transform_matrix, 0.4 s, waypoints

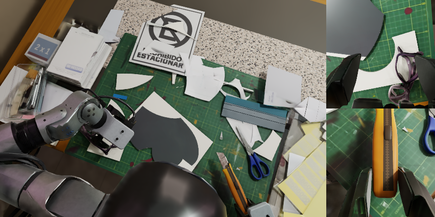R 144 -183 41, 46 52 -72, 74 -67 -1, 28. L 145 198 81, -5 -29 -95, -99 13 1, 64. Camera 98 30 718, 26 14 -96, 47 -88 0
right matrix: 0.488 0.740 0.463 0.144 0.528 -0.673 0.518 -0.183 0.695 -0.008 -0.719 0.041; gripper: 0.028
left matrix: -0.125 -0.991 -0.046 0.145 -0.947 0.133 -0.294 0.198 0.297 0.006 -0.955 0.081; gripper: 0.064

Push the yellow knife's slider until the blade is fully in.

right matrix: 0.466 0.763 0.447 0.147 0.545 -0.646 0.534 -0.177 0.697 -0.005 -0.717 0.044; gripper: 0.000
left matrix: -0.109 -0.993 -0.043 0.151 -0.939 0.117 -0.324 0.187 0.327 0.005 -0.945 0.085; gripper: 0.024
